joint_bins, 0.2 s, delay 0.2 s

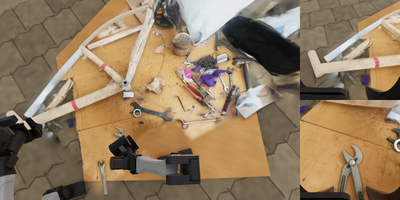R joints 74 85 34 -10 36 46, 148 -56 16, 67 21 -71, 32 -95 2, 72. L joints 0 72 70 -41 0 0, 333 308 224, 72 0 -69, 1 -100 1, 73. Camera 119 -194 1046, 23 -7 -97, -28 -96 0

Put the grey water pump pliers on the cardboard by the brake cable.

128 128 128 128 128 128 251 128 128 128 128 128 128 255
